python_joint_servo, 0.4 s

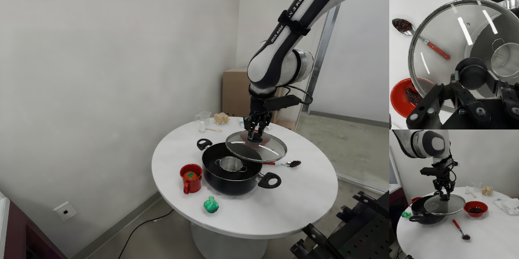R joints -10 19 6 -130 -2 147 -3, 530 -29 175, -4 3 -100, -2 100 3, 45. Camera 137 403 501, 82 -33 -47, -40 -91 -7
arm.servo_j([-0.168, 0.333, 0.097, -2.263, -0.036, 2.565, -0.056])
arm.gripper.move(0.045)

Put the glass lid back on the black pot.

arm.servo_j([-0.065, 0.282, 0.102, -2.292, -0.079, 2.579, 0.136])
arm.gripper.move(0.005)
